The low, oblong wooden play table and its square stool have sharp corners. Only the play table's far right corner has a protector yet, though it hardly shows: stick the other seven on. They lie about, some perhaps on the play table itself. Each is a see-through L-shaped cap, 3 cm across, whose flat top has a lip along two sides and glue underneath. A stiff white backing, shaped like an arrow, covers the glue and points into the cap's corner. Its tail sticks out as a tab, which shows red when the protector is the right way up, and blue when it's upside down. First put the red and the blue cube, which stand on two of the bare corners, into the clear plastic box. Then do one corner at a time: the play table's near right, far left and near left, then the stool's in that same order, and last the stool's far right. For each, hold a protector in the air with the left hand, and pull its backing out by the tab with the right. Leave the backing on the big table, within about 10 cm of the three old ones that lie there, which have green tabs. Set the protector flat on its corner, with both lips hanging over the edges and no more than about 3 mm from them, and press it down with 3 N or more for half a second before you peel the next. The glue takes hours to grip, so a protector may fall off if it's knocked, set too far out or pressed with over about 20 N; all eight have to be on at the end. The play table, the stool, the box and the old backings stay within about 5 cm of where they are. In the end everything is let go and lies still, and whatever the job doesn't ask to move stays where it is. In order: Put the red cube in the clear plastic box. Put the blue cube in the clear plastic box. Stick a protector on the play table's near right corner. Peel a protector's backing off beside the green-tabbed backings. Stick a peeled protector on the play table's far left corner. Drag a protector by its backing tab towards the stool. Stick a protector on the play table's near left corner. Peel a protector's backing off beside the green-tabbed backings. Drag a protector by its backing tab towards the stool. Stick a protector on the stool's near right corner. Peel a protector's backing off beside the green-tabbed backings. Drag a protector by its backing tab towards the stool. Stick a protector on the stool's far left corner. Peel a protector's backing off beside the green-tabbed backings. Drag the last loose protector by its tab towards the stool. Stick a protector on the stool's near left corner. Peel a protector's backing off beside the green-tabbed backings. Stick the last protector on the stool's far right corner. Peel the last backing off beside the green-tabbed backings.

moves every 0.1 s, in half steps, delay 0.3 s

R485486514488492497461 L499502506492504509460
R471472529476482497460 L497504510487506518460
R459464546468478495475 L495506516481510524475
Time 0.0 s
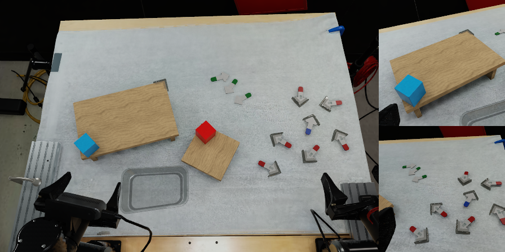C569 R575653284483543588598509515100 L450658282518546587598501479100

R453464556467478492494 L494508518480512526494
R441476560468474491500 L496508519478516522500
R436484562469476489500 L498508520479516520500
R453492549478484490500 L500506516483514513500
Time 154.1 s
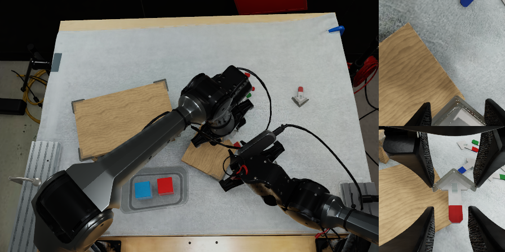C569 R525681306469561573582478553029 L521684316524597507581476553044

R499514509
R498510503
R499508502
R499508502
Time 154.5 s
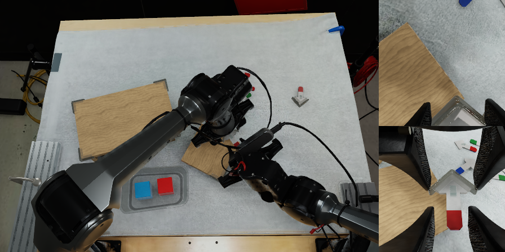C569 R525683308470561574582477552029 L521683316525597508581475553044

R499508502
R499506502
R502504501
R503504499
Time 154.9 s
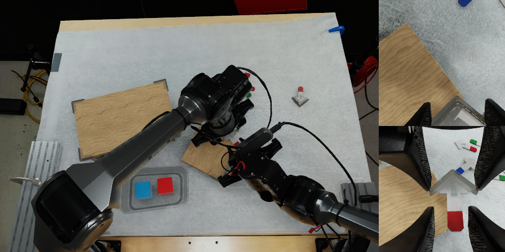C569 R525683308470561574582476552029 L521683316525597508581475553044

hold
hold
hold
hold
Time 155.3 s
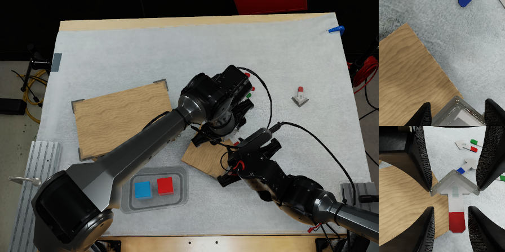C569 R524684308470561574582477552029 L521683316525597508581475553044

hold
R505498503500500500472
R508498507500500500472
R506498506500500500486
R502498501500498500490
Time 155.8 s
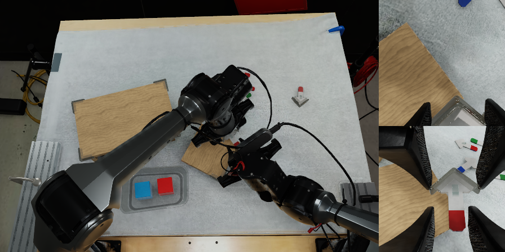C569 R525684308471561574582476552022 L521683316525597508581475553044

R503498499500500500490
R501498498500500500490
R507498492
R512496484
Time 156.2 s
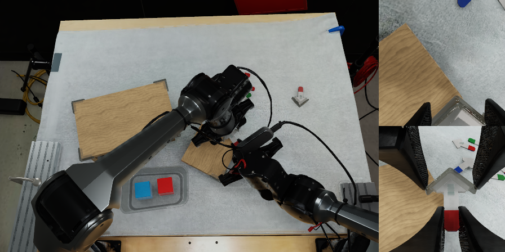C569 R525684309471561574582476552011 L521683317525597508581475553044

R519496472
R524496463
R527496454 L492502505
R532498447 L487502511
R531498448 L465512512501504514490
R526496460 L459516499497518524490
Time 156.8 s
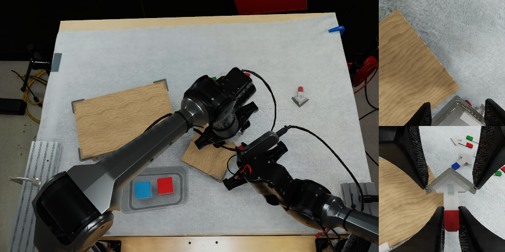C569 R528683306471560574582476552011 L523683314527596506582474551044

R516494477 L470516487495522520490
R507494488 L476518481493524519490
R504494493 L476520481493522519490
R502494497 L477518484493520519490
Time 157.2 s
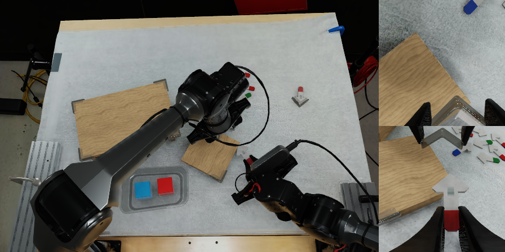C569 R532683298471561574581476553011 L517683317520598507584479550044

R504494498 L481516484494518518490
R501494498 L485514486495516513490
R501496498 L488514486495514513490
L488514486495514513490
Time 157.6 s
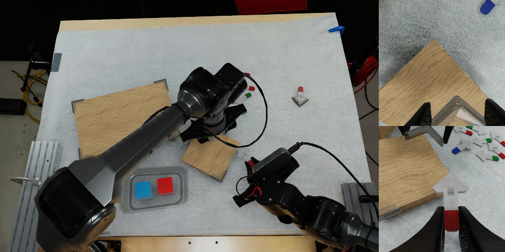C569 R533683298471561574582476552011 L513685316511599504590488541044

L488516486495514513490
L489514487494512510490
L495512488496508507490
L500510488495506504490
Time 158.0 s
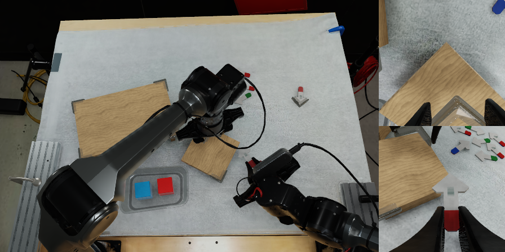C569 R533683297471561574582476552011 L510686315505600503593495535044

L504508489496504502490
L504508489495504501490
L504508489495504501490
L504508489496504502490
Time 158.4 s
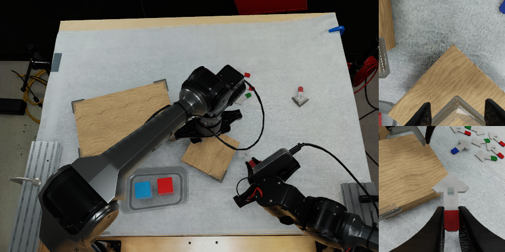C569 R533683297471561574582476552011 L508686315502600502594497533044

L504508489
L505504491
L505502491
L504502493
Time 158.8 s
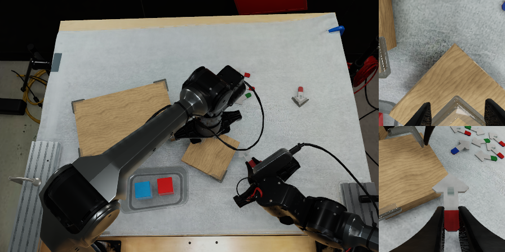C569 R533683297471561574582476552011 L508687315501600501595499532044

L502502497
hold
hold
hold
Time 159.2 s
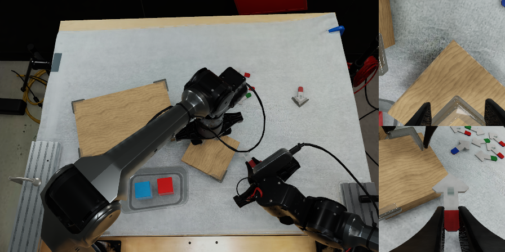C569 R533683297471561574582476552011 L509687314501600501595499531044

R514504527493504500490 L493504519
R528510551487508502490 L487508539498502499490
R537514571483510501490 L480510558
R523516551486504501490 L482506550
R522516553486502501490 L483506548
R526516562484504500490 L485506549
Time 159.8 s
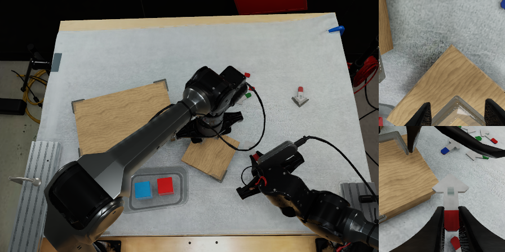C569 R537683302475563574585478548011 L508688316500600500596500529044

R532516575483508501490 L484506555
R521514554487504502490 L486504543
R524516554485504503490 L490510529
R530520559483506501490 L493518519
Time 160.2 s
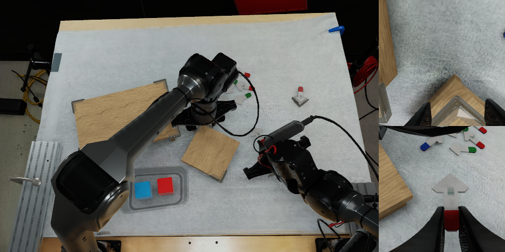C569 R542685312479569569588482545011 L505690324500600500596500529044

R536522572478508501490 L497524517
R525518552483504501490 L500520516
R520520553483504501490 L501514505
R514522562483506501490 L503506495
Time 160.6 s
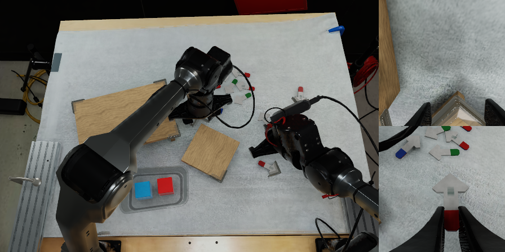C569 R547686323482573565591487540011 L503693328500600499596501529044

R517524577478508501490 L505502487
R512520554483504501490 L508498491
R501520554483504501490 L508494495
R488522560482506503490 L506494497
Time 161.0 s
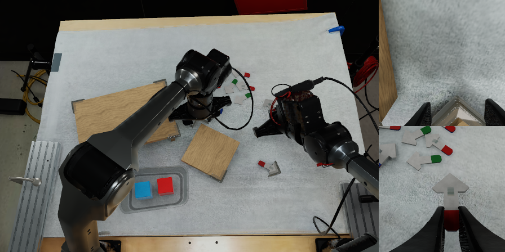C569 R551688333485579560593490536011 L503696328499600499596501529044

R481524572479510504490 L505494499
R477526570478512506490 L505494499
R477528558481510505490 L507494500
R480528546482508503490 L504494500
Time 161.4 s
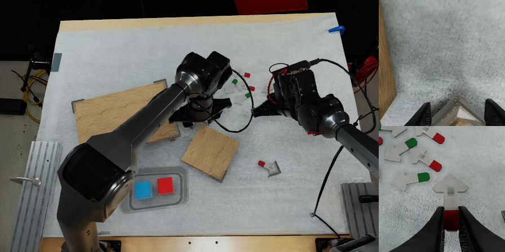C569 R550690344488583554594493532011 L503696328499600499596501529044

R484532535484506504490 L503494502
R486534524486506504490 L503494502
R488534516489504503490 L501496503
R491530511491502504490
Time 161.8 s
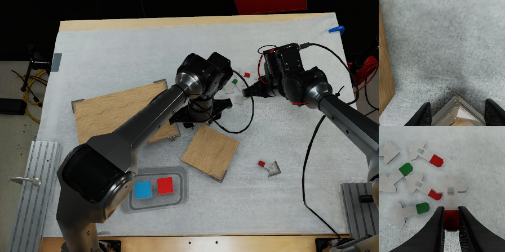C569 R547693355490587548596496527011 L504696327500600499596500530044

R494528506494502503490
R496526502495500504490
R497526501
R497526501
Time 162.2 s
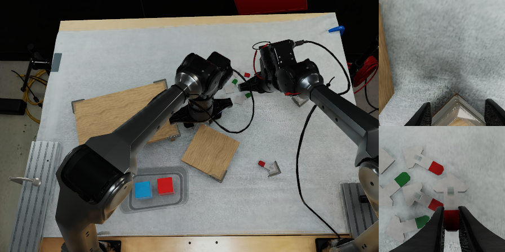C569 R546697358491589544597498524012 L504695327501600500595499530044

R495526501
R496522500
R497520498
R498516496
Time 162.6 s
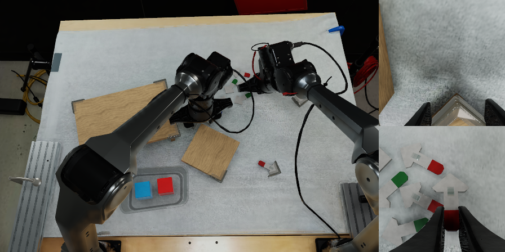C569 R546699359492590543597498523012 L504695327501600500595499530044

R498514496
R499516495
R498514496
R498512496
R499508497
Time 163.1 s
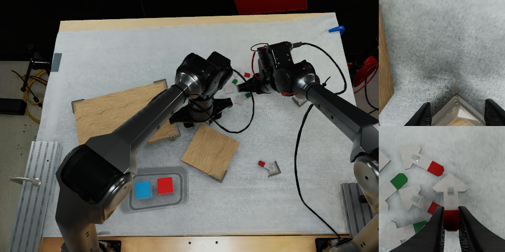C569 R545700359491590544597498524012 L504695327501600500595499530044

R501504498
hold
hold
hold
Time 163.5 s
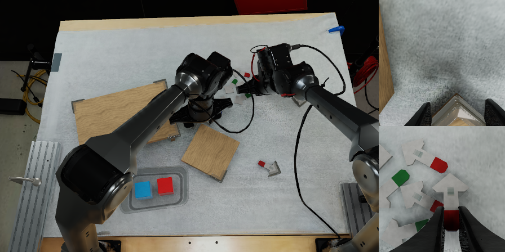C569 R545701358490590542597500524012 L504695327501600500595499530044

R502500501498500499519 L504498498
R502500501500500500519 L507498492
R502496501500500500514 L509500485
R500494500 L514502476
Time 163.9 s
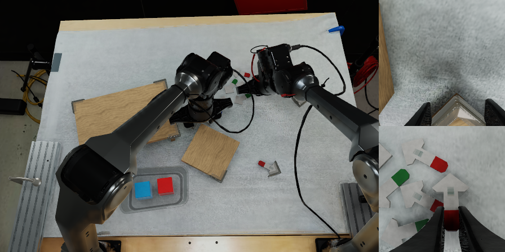C569 R545702358490590542597500524013 L504695327501600500595499530044

R516470500496506500500 L513504478
R533446499494510499500 L509506485
R535440500494510499500 L505506491
R550446502487516499500 L502510492
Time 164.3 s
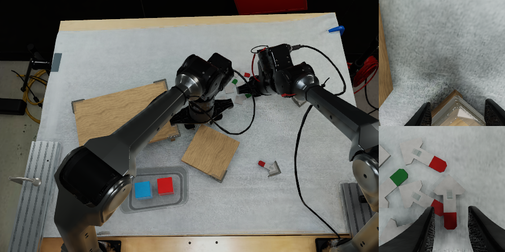C569 R545702358490590542597500524029 L505695326501600500595499530044

R563462500478522498500 L504514493
R576474496469528498500 L497536485493500508490
R581486492464530497500 L491558476486500512490
R576496489463528499500 L493554477487502511490
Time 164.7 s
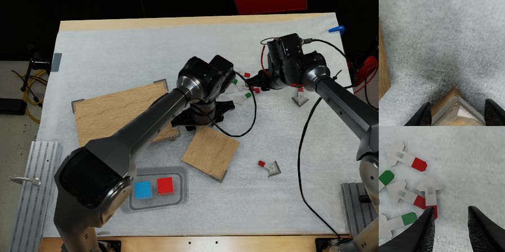C569 R552695359494593537598500517029 L505695325501600501595499530044

R567500489468524500500 L494546478488502509490
R550500490475520499500 L494546478488502509490
R539500493481516500500 L494546478488502509490
R532500493484512500500 L494546478488502509490
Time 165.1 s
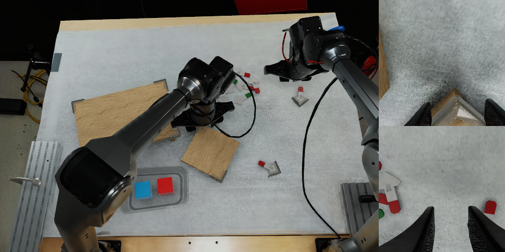C569 R565693359499598521600501501029 L505696325501600500595499530044

R526498495486510501500 L493546480488502509490
R522498494488510500500 L493546480488502509490
R514498496490506501500 L494546478488502509490
R511502497491506499500 L494546478488502509490
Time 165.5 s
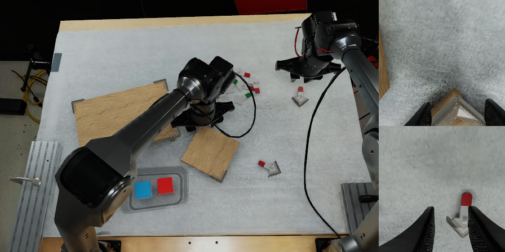C569 R572693358501599511600500492029 L505696325501600500595499530044

R509506496490506501500 L494546478488502509490
R512508495490506501500 L494546478488502509490
R512508495490506501500 L493546480488502509490
R508502495493504500500 L494546478489502510490
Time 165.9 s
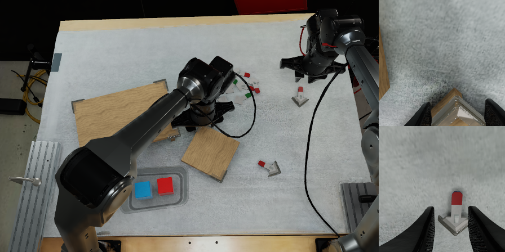C569 R574694358501600506599500489029 L505696325501600500595499530044

R502498497 L494546478488502509490
R499496497 L494546478488502509490
R499496497 L494546478488502509490
R499496497 L493546480488502509490
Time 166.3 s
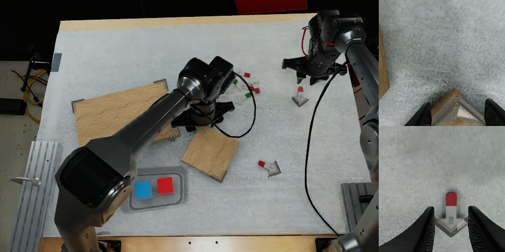C569 R576696358500600502599500486029 L505696325501600500595499530044

R499496497 L493546480488502509490
R498496499 L494546478488502509490
L493546480489502510490
L493546480489502510490
L494546478488502509490
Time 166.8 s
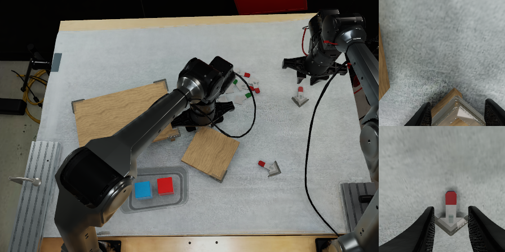C569 R576695358500600501599500486029 L505696325501600500595499530044

L494546478488502509490
R501528498 L498518487495502504517
R503558499 L505490496503502499517
R503564499 L504488493500502500515
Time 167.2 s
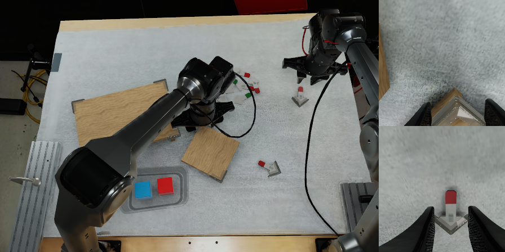C569 R576695358500600501599500485029 L505696325501600500595499530044

R503558499 L506484494
R503536502 L504466493
R502522504 L502454492
R502514504 L503448490
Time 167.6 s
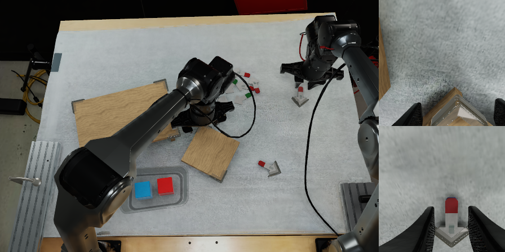C569 R576702357500600500599500485029 L505695325501600500595499530060

R503510502 L503464490
R503508499 L502472489
R503506499 L502476489
R503506499 L502474489
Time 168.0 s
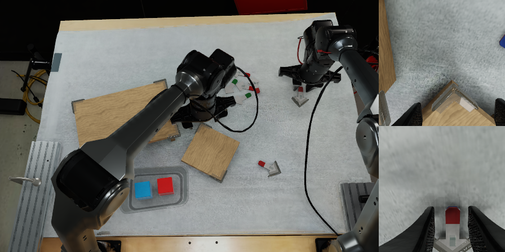C569 R576705357500600501599500485029 L505689326502600501595498530060

R502504501 L502476489
L502478489
L503480490
L503480490
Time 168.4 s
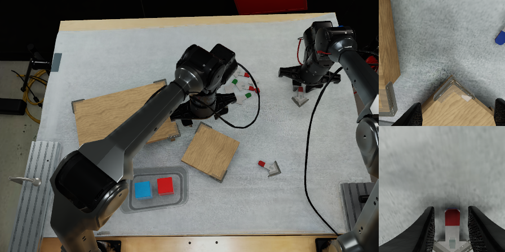C569 R576706357500600501599500485029 L505685326501600501595498530060

L503482490
L503488490
L503494490
L503496490
